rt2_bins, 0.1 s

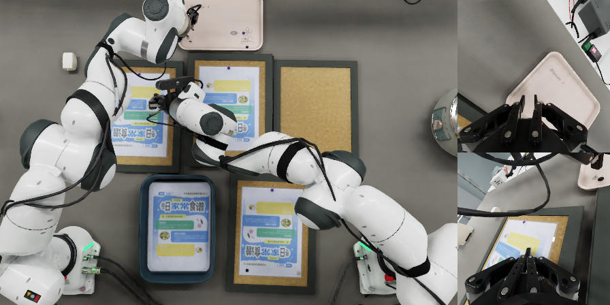R 518 247 28, 39 59 -70, 31 -81 -50, 0. L 751 136 43, 25 -13 -96, 68 -68 27, 26. Camera 209 -1 1267, 9 0 -100, 0 -100 0

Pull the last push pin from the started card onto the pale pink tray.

0 128 128 128 128 128 128 255 123 134 135 129 131 128 180
